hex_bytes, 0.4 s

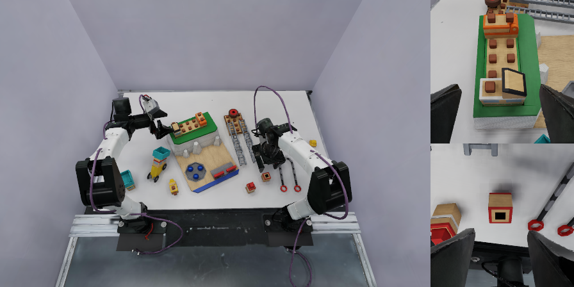R 239 856 393, 1 100 8, 97 -3 24, 56. L -194 750 558, 87 25 43, 44 2 -90, 88. Camera 950, 1 86 51, 100 -1 0

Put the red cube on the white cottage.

7FA7FD80B8007F980E63280080080080080080008C
